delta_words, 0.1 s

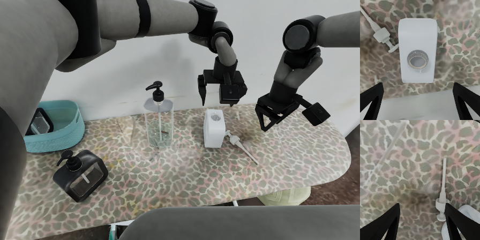R 264 382 353, 4 99 -11, -83 -3 -56, 54. L 113 351 414, -3 100 -5, -100 -3 2, 82. Base. Camera 509, 0 72 70, 100 0 0

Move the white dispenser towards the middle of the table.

R right 0 open 1 L left 2 down 12 tipaway 0 close 1 B500500500
